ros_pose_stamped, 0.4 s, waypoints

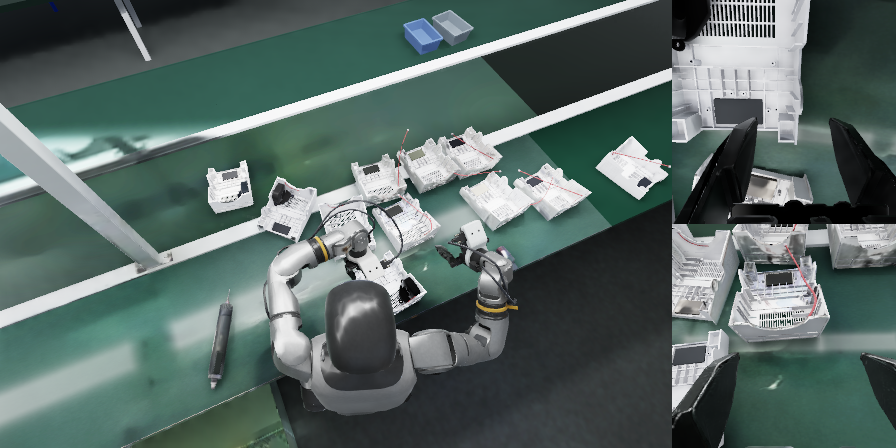R 298 -277 164, 72 31 -62, 36 -93 -5, 82. L 248 -33 94, -25 -13 -96, -47 88 0, 49. Camera -120 49 1053, 48 -2 -87, -5 -100 -1
right_pose: {position: {x: 0.2978, y: -0.2773, z: 0.1640}, orientation: {x: -0.886, y: -0.157, z: -0.424, w: 0.102}}
right_gripper: {position: 0.0817}
left_pose: {position: {x: 0.2484, y: -0.0332, z: 0.0943}, orientation: {x: 0.239, y: -0.961, z: 0.032, w: 0.136}}
left_gripper: {position: 0.0488}

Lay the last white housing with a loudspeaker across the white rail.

right_pose: {position: {x: 0.2979, y: -0.2773, z: 0.1641}, orientation: {x: -0.886, y: -0.157, z: -0.425, w: 0.102}}
right_gripper: {position: 0.0818}
left_pose: {position: {x: 0.2403, y: -0.0363, z: 0.0533}, orientation: {x: 0.234, y: -0.962, z: 0.035, w: 0.136}}
left_gripper: {position: 0.0389}
